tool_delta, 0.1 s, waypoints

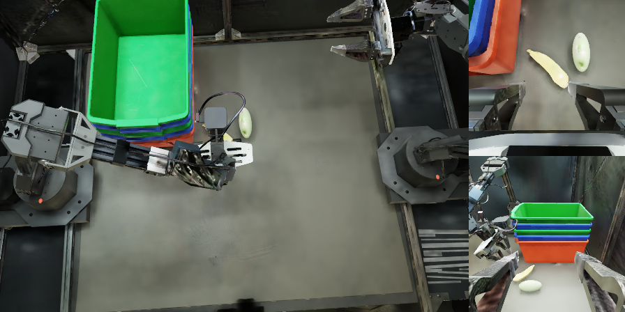R 198 741 511, -98 19 -5, -5 1 100, 65. L -52 957 341, -3 81 59, 100 -2 7, 53. Camera 1061, -1 95 31, 100 1 0

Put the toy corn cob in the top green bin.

R500499500500500500500 L502500513500503501501
